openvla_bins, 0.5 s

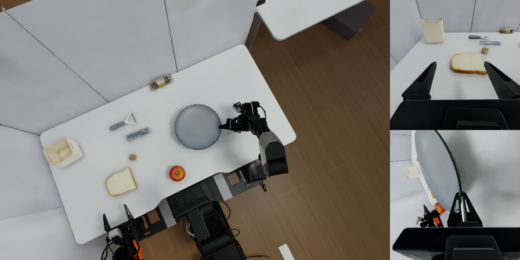R 126 -13 1199, -76 7 64, 65 16 75, 6. L -357 362 1103, -41 -87 26, 91 -41 7, 94. Camera 1252, -1 -20 -98

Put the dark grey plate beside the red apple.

120 147 147 128 124 106 0 128 128 128 128 128 128 255
